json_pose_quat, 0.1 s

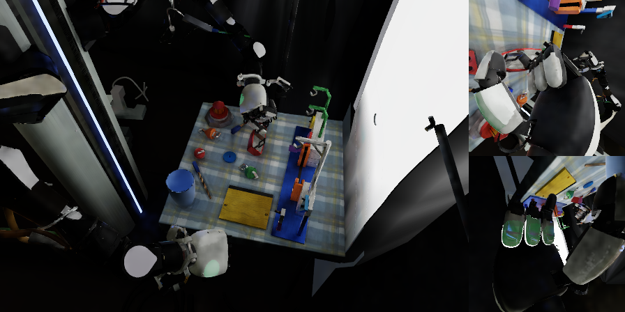R 350 -300 113, -34 83 -45, -92 -18 36, 65, tips 47 123 71, 58 37 85, 27 85 -4, 45 78 -12, 57 81 -32. L 456 137 56, 4 -11 -99, 2 -99 11, 25, tips 37 -98 72, 40 -51 79, 18 -76 6, 34 -76 -8, 48 -75 -21. Camera 505 -573 815, -13 59 -79, 98 21 0
{"right": {"position": [0.350, -0.300, 0.113], "rotation": [0.196, -0.595, 0.609, 0.487], "gripper": 0.065, "thumb": [0.047, 0.123, 0.071], "index": [0.058, 0.037, 0.085], "middle": [0.027, 0.085, -0.004], "ring": [0.045, 0.078, -0.012], "little": [0.057, 0.081, -0.032]}, "left": {"position": [0.456, 0.137, 0.056], "rotation": [0.056, 0.998, 0.009, 0.018], "gripper": 0.025, "thumb": [0.037, -0.098, 0.072], "index": [0.040, -0.051, 0.079], "middle": [0.018, -0.076, 0.006], "ring": [0.034, -0.076, -0.008], "little": [0.048, -0.075, -0.021]}}

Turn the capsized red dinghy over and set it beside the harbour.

{"right": {"gripper": 0.071, "thumb": [0.047, 0.122, 0.071]}, "left": {"position": [0.460, 0.135, 0.059], "rotation": [0.067, 0.994, -0.034, 0.080], "gripper": 0.010}}
